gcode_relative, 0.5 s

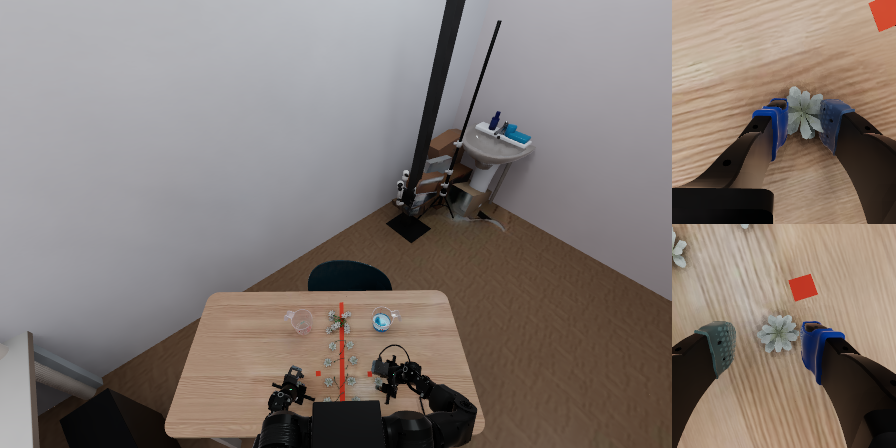R 232 -140 48, 14 47 -87, 95 -31 -1, 44. L 227 171 12, 48 -16 -86, -32 -95 0, 22. Camera -94 13 1249, 69 0 -72, -1 -100 -2

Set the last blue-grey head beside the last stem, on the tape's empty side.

T1 G91 G1 X2.6 Y-1.1 Z-11.1 A0.1 B-0.3 C-0.9 S44.5
T2 G91 G1 X-3.6 Y-6.4 Z9.1 A-0.1 B0.0 C-1.1 S11.2
